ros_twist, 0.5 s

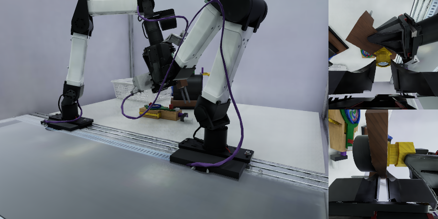R 220 -46 189, 87 46 -19, 1 36 93, 14. L 196 14 216, -3 -34 -94, -99 -9 7, 44. Camera -598 -497 284, 83 50 -23, 51 -86 0

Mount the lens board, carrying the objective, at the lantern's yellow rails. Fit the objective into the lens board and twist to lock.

right_twist: {linear: {x: 0.000, y: 0.000, z: 0.001}, angular: {x: 0.00, y: 0.00, z: 0.00}}
right_gripper: {position: 0.000}
left_twist: {linear: {x: -0.003, y: 0.002, z: -0.001}, angular: {x: -0.02, y: -0.25, z: -0.66}}
left_gripper: {position: 0.000}
